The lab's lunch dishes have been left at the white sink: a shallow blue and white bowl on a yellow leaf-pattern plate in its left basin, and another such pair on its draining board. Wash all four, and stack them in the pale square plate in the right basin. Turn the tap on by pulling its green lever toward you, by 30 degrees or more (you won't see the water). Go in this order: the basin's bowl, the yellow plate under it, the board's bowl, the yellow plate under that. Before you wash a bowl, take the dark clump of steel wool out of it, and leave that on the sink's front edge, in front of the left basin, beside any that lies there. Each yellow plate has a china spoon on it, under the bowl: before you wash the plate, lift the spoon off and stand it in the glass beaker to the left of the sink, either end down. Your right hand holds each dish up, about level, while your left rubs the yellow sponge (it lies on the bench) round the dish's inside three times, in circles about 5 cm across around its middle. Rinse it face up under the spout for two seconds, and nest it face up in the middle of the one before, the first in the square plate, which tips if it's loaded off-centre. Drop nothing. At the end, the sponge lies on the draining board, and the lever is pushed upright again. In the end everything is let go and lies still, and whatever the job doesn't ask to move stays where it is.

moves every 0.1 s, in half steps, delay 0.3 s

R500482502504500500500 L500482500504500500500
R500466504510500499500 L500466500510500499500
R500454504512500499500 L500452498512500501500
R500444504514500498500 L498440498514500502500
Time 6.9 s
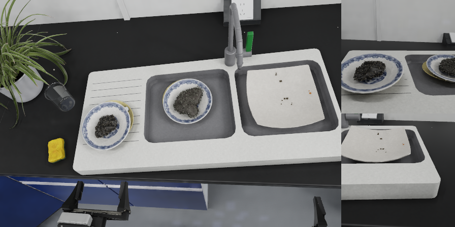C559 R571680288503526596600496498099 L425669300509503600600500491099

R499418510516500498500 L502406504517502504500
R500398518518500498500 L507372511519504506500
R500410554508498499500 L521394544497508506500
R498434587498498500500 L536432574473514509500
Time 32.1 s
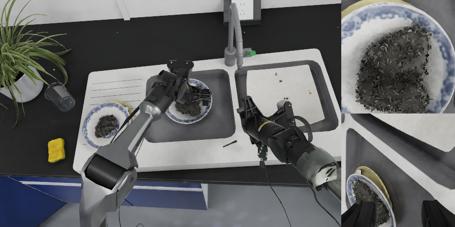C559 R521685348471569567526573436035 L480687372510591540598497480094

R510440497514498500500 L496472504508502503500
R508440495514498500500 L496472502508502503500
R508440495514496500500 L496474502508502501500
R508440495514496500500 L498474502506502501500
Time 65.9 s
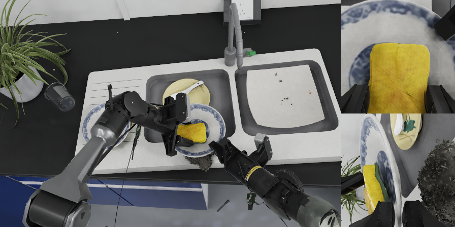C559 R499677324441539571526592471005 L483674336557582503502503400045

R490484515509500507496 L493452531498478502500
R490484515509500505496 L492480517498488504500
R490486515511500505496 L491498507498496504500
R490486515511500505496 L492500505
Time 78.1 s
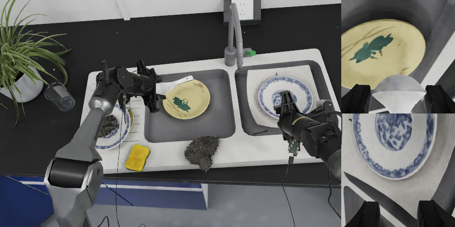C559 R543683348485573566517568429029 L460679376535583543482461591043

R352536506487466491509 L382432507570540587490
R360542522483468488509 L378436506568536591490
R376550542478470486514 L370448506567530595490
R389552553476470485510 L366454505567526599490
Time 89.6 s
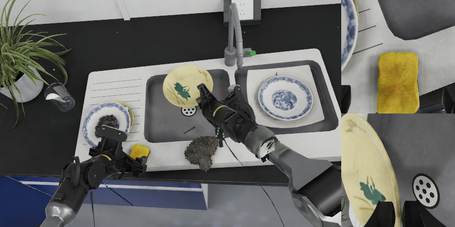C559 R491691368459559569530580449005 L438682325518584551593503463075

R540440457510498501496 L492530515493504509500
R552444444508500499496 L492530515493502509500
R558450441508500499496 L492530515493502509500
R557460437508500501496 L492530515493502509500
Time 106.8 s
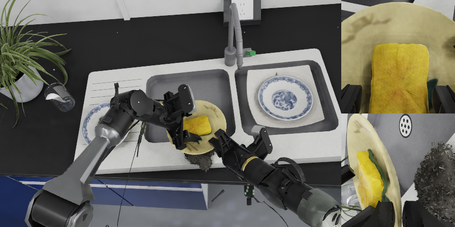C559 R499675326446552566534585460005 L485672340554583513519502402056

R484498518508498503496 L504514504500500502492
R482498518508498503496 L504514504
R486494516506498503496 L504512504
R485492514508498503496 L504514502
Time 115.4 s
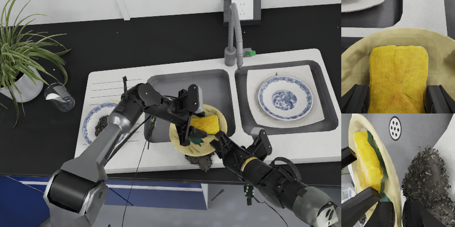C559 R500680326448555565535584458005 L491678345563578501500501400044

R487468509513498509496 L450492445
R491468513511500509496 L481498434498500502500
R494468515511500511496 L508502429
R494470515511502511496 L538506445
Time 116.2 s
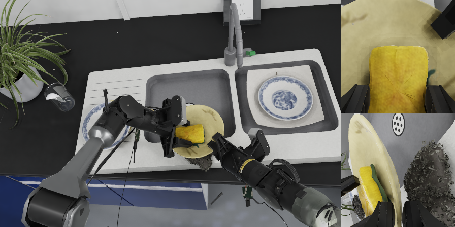C559 R498679325447554565537584461005 L482678337562579504501504400044

R487464511513500511496 L526494551495502494500
R485464512513498509496 L492494551494502497500
R485464510513498509496 L465492550
R485464510515496508496 L441490529
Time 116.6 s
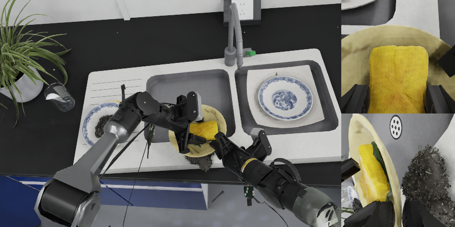C559 R499680326448554566535584459005 L492678341563578504501504400044

R485464510515496508496 L424488506
R485466510513498509496 L429492476
R485466510513498509496 L439494454500500502500
R489466511513500509496 L469498437
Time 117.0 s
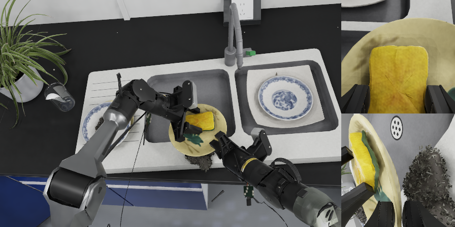C559 R499680326447554566535584459005 L487677347563578502501502400044

R491466513511500511496 L496502428498500502500
R491466513511502511496 L525504437
R491466513509502511496 L548506444
R493466513511500511496 L564504477
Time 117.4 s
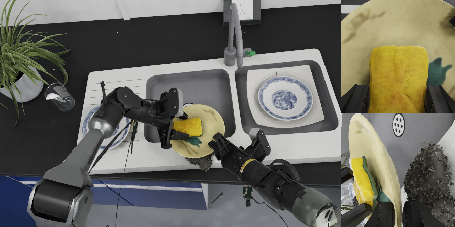C559 R498679325447553566537585461005 L479677342562578504502503400044

R493466513511502511496 L569502504496502496500
R491466513511502511496 L554500532496502496500
R489464513513500511496 L536498548495502494500
R487462511513500511496 L504494554496502496500
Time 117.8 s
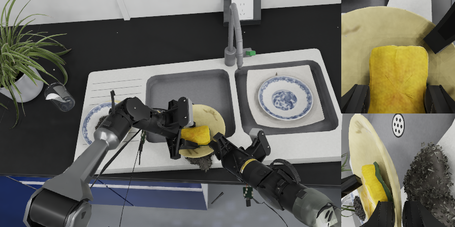C559 R499680325447553566536585460005 L486677336562579504501504400044

R485460512513498511496 L480492553496502496500
R485460512515498508496 L450488536
R485462510515498508496 L430486518
R485462510515496508496 L428490486
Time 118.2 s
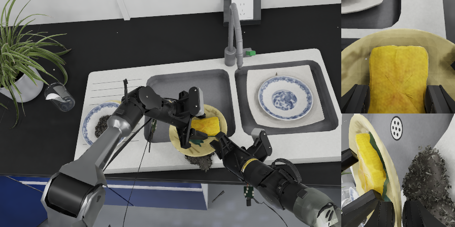C559 R500680326448554566534584459005 L492678343563578502499503400044

R485462510515498508496 L435492461498502500500
R487462511513498511496 L461496440
R491462513513500511496 L484502429496500502500
R492464515511502513496 L515504434
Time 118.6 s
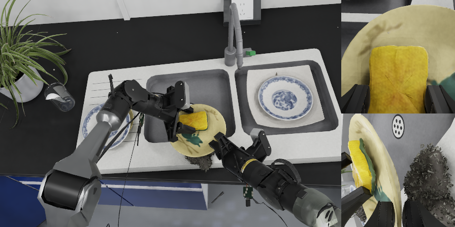C559 R499680326447553566535585461005 L483677347563578503501503400044

R494464515511502513496 L540504441
R494464515511502511496 L537466474496492498500
R494466515511502511496 L523426506498482498500
R494466515511502511496 L509400531498474496500
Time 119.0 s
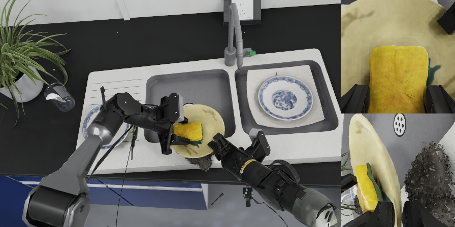C559 R498679325446552566536585462005 L481677338562578504501504400044

R495472513509502509496 L504388540500472496500
R495478511507502505496 L503422524500482496500
R497480510507500505496 L501458508498490496500
R497480508507500505496 L502482498
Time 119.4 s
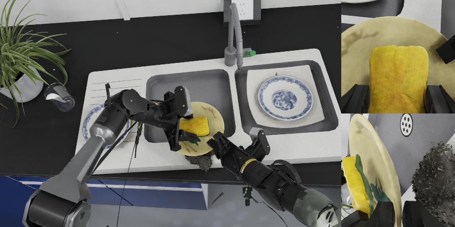C559 R498677326445549567533587464005 L484668340561579510512503401044

R495482509507500505496 L502488498
R495482509506500503496 L502488498
R495482509506500503496 L502488498
R495482509506500503496 L502488498
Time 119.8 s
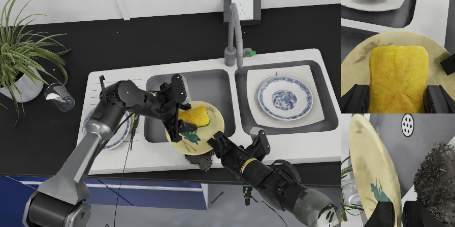C559 R498677326445549568532587463005 L484663342561579512518502402044

R495484509506500503496 L502488498
R495484509506500503496 L502488498
R495484509506500503496 L502488498
R495484507506500503496 L502488500
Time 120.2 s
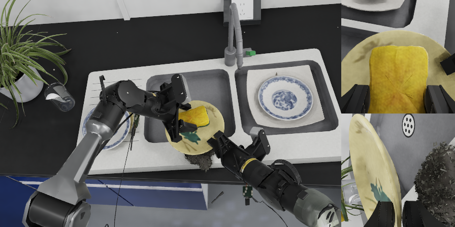C559 R498677326445549568532587463005 L484663342561579512518501402044

R495484507506500503496 L502490500
R495484507506500503496 L500492500
R495484507506500503496 L500494500
R495484507506498503496 L500494500
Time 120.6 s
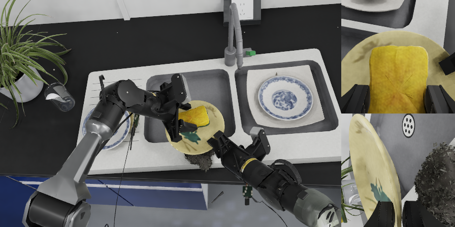C559 R498677326445549568532587463005 L484662342561578512517501402044

R495484507506498503496 L500494500
R495484507507500505496 L500494500
R495484509506500503496 L500494500
R495484509506500503496 L500494500
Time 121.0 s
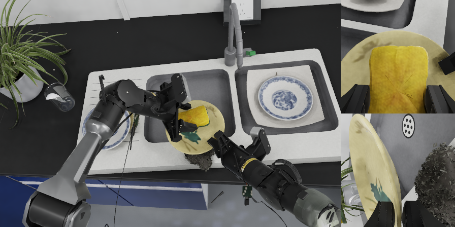C559 R498677326445549568532587463005 L484662342561578512517501402044

R495484507506500503496 L500496500
R495484507506500503496
R495484507506500503496
R495484507506500503496
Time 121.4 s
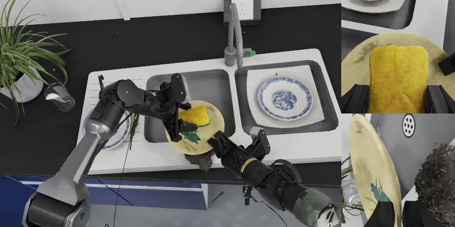C559 R498676326445549568532587464005 L485661342561578512517501402044

R495484507506498503496
R495484507506498503496
R506484517504504504496 L486502498500488504500
R519484530504510504496 L473502495501478506500
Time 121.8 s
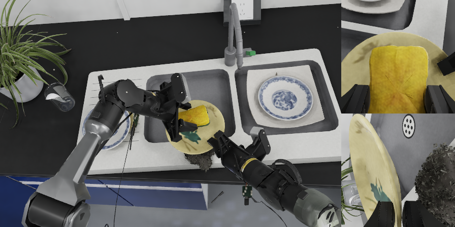C559 R498676326445549568532587464005 L485661342561578512517501402044

R542482554504518502496 L437508493499448510500
R560484570502522502496 L409516492498426514500
R582486587500528500496 L383518493496408515500
R595490596500532500496 L371518494497402512500
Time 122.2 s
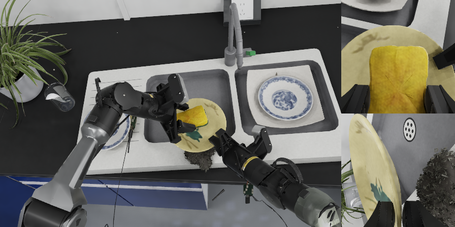C559 R500676329447548570531588463005 L482660340560579516525501403044

R593496592498530500496 L364526493497402508500
R586496583498528500496 L360536493497406506500
R561496562500520500496 L371570496499424506500
R541496544500512500496 L379600497499440508500
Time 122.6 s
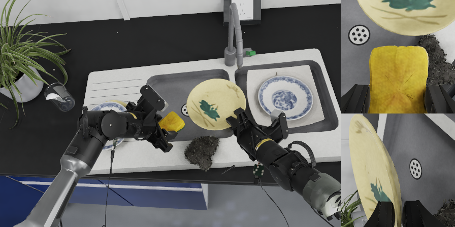C559 R514673342459548577524588458005 L465661334541583537567500425044

R521498526502506500496 L403636501499466510500
R510498517 L424656502499484510500
R503498512 L444648506503496512500
R501498510 L458636507503502512500
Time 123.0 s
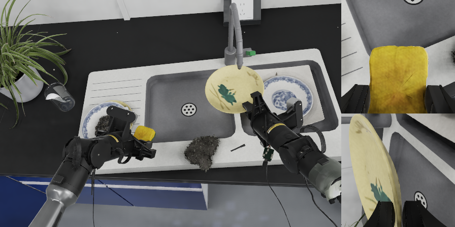C559 R524673351468549581518587454005 L446671328523586546592497460044

R501496512 L473602509504504514500
R503496512 L483576510503506512500
R503496512 L487548509501504510526
R503496510502502500496 L489534507501506510526
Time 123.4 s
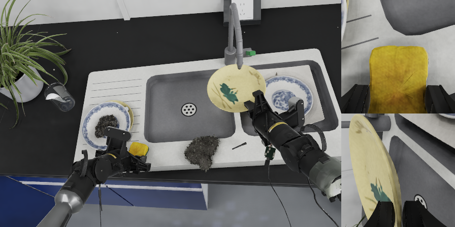C559 R525673351468550581518587454005 L438692326519586547594498466044

R503496510 L488530503497504510515
R503496512 L488528503497506510500
R503496512 L489504505501506510500
R505496511 L491480509503506510500
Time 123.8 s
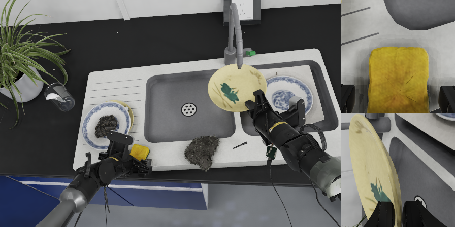C559 R525673352469550581518587454005 L438697327519585548594498466068

R507496511504502500496 L487440513501506510500
R507496511 L484408516501506510500
R505496511 L454406539494502515510
R505496511 L428418560488498519510
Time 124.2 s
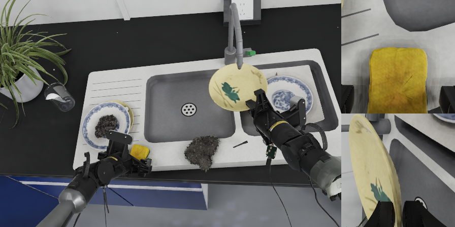C559 R526673352469550581518587454005 L438694327520585549594498466069

R505496511502502500496 L401444585484498520516
R505496511 L384470599480498518512
R505496511 L388500597482502516514
R505498511 L399516588485504512509
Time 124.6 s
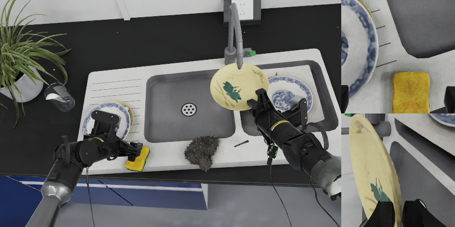C559 R527673352470550581518587454005 L433675334518586548594499467081

R503498512 L432540556489504509505
R503498510504502500496 L461558528493504507500
R503496510 L479550510495504507500
R503496510 L485534508497502508500
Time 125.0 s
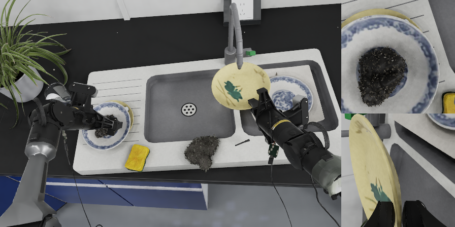C559 R528673353471550582517587453005 L417671349514590542595500468097

R503496510 L487524506497502508500
R503496510 L487522506499502508500
R513498513502504500496 L485522506499502508500
R526502513500506500496 L484522504497502508500
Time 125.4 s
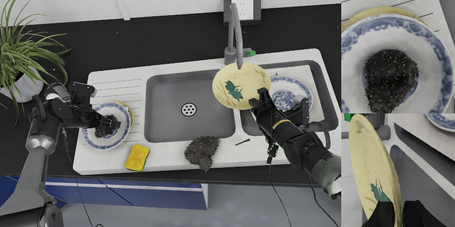C559 R528673353471550582517587453005 L415675351515591540595499467098

R556512518494514497496 L484522504497500508500
R583524519487520495496 L484522504497500508500
R607532522481526494496 L484522504497502508500
R619534523479528494496 L484522504497502508500
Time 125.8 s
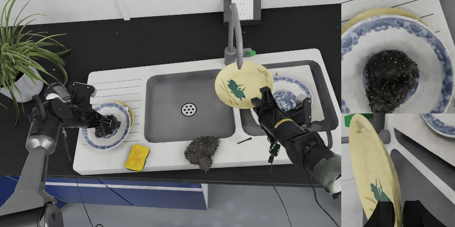C559 R531674354473551582516586452005 L415675351515591540595499467098

R613538522479528494496 L484522504497502508500
R601542519481524496496 L486522504497502508500
R572540514485518496496 L486522504497502508500
R547534511490512497496 L484522504497502508500
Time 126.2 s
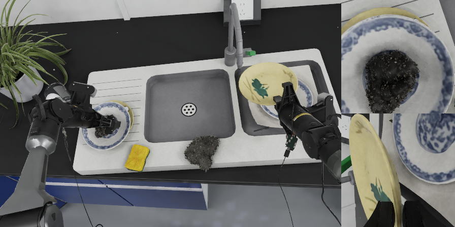C559 R548678356486559579511580442005 L415675351515591540595499467098

R525520507494506499496 L484522504497502508500
R511508507 L484522504497502508500
R505502506 L486522504497502508500
R503502506 L486522504497502508500
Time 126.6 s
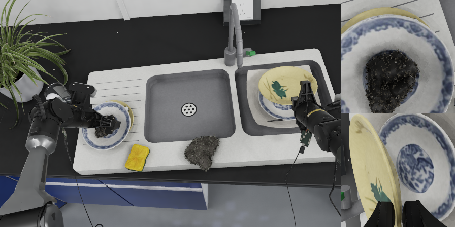C559 R560684358495566575505575434005 L415675351515591540595499467098

R502502504 L486518502499500508500
R502504504 L486514502499500506500
R502504504 L488514501499502506500
R502504504 L488512501499502506500
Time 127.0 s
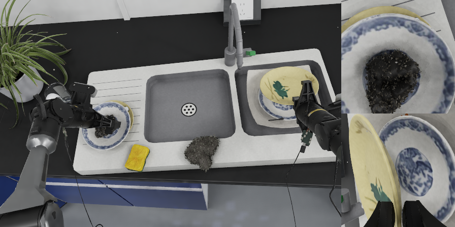C559 R560684358496566575505575434005 L415676352514591539595499467098

R502504504 L490512501499502506500
R502504504 L490512501499502506500
R502502504 L490512501499502506500
L490512501499502506500
L490512501499502506500
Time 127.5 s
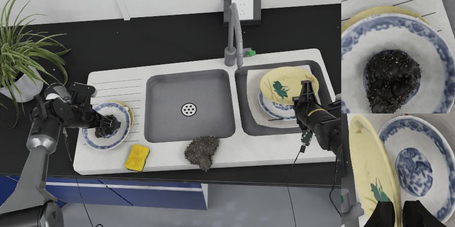C559 R560685358496566575505575434005 L414676352514591539595499467098

L490512501499502506500
L490512501499500506500
L492510501
L494506501
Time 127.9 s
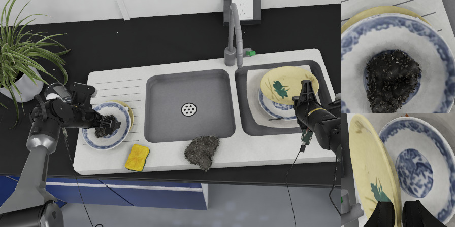C559 R561685359496566575506575434005 L414676352514591539594500467098

L496504500
hold
hold
hold
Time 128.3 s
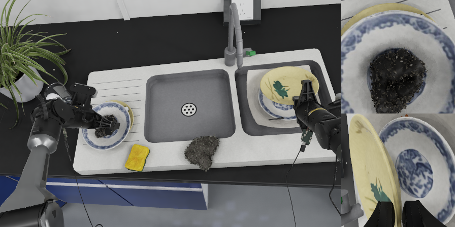C559 R561685359496566575506575434005 L413678352512591539594502467098

hold
R502510498 L503498508500510500500
R502520496 L508494515500522500500
R499532494498500500496 L513506527502534498495
R495540492 L517520530504538496495
R493544491498498500496 L516540518502526496491
R491542491 L513552507500514496493
R489534493498498500496 L508542501500504496493
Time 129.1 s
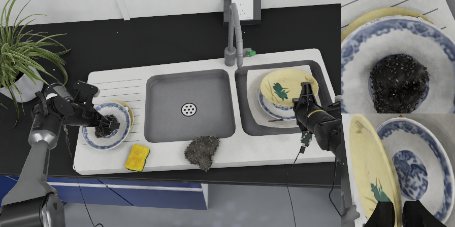C559 R561688358496567574505574433005 L414680355516591537590503456095

R489528495 L508534499
R491532487486498498509 L508516501502500496488
R492538479475498497500 L508506501502500496490
R495538472463498496514 L508502499502500496477
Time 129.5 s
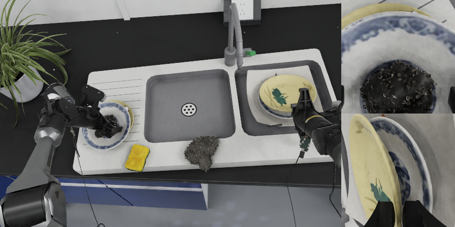C559 R561694357496568573505573432005 L414688356519592535585502448085

R496542468455498495505 L508502499500500498481
R494538468457498497500 L508502499500500498471
R495532470463498496500 L508500499500500496478
R495520458473498497511 L506500497500500496486
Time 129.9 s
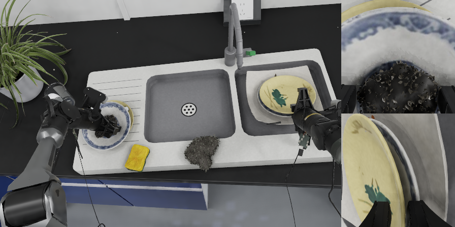C559 R561695357496574567506567426013 L415690356519591535585502448061

R496512446480498498511 L508498497500500496486
R490490431490496499514 L508472497502500496486
R483472417498494500509 L508446499504502496490
R465450399510488501505 L527414489504502498490
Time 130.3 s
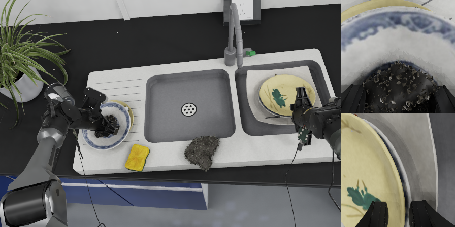C559 R561696355497582557507557418018 L414691357519591536585502448050

R447436389520482502500 L546388479504500500490
R422436392527474505500 L588420456502494502490
R404442400527468507500 L624462438500492502490
R382466418523462509506 L645496426500490500490
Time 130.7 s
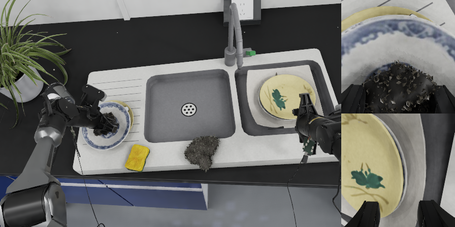C559 R558687344495578562509562422030 L416685356520591536585502448050

R367484430519458510506 L649508425502490498490
R359502441517456508507 L645506430504490496490
R355512448515456508500 L643504432505490493490
R362514451515458508505 L620528442503492494490
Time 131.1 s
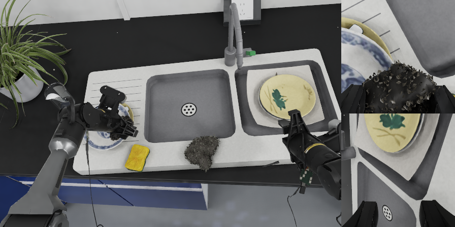C559 R542673330478564574519577439034 L435679346516592536587504450050

R366514453515458506500 L600554455502494496490
R394514466510468503500 L560570475
R421512477508476501500 L533576490
R454518487502488498500 L514566498502500500490
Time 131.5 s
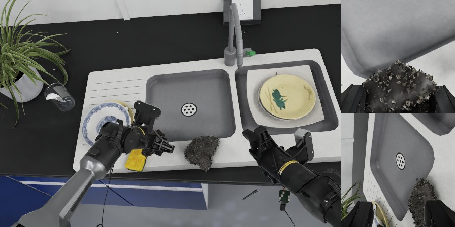C559 R518668322455551574526586456041 L458683335517592537589502454050

R477522494498494496500 L506554503
R490526497496496496500 L504532504502504500523
R492530497495498494500 L504516504502504502523
R492530497495498494500 L502504504502502502515
